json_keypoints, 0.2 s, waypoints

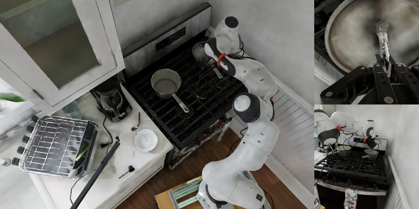R 782 -336 177, 35 -6 -93, 19 98 1, 13. Camera 50 316 1198, 41 -16 -90, -37 -93 0
{"arm": {"points": [739.6, -328.6, 288.8, 778.6, -352.0, 176.4, 785.0, -319.3, 176.8]}}

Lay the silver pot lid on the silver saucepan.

{"arm": {"points": [747.4, -333.7, 272.4, 787.9, -350.8, 160.3, 791.5, -331.1, 160.4]}}
